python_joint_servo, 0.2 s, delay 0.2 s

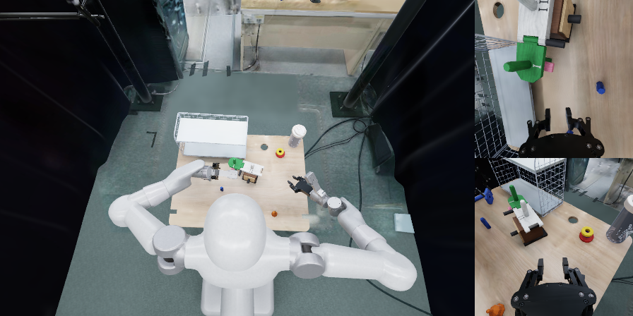R joints -30 81 -16 -103 56 -16 19, 368 -279 187, 63 61 -48, 70 -72 0, 33. L joints -53 48 80 -104 1 43 -41, 425 123 144, 34 -22 -91, -93 6 -36, 26. Camera -17 -4 1415, 38 2 -92, 3 -100 -1
right.servo_j([-0.523, 1.407, -0.279, -1.790, 0.982, -0.273, 0.326])
right.gripper.move(0.033)
left.servo_j([-0.929, 0.830, 1.401, -1.821, 0.013, 0.754, -0.717])
left.gripper.move(0.026)

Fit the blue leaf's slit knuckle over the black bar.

right.servo_j([-0.523, 1.402, -0.279, -1.791, 0.977, -0.270, 0.327])
left.servo_j([-1.214, 0.770, 1.696, -1.597, 0.303, 0.418, -1.123])
left.gripper.move(0.025)
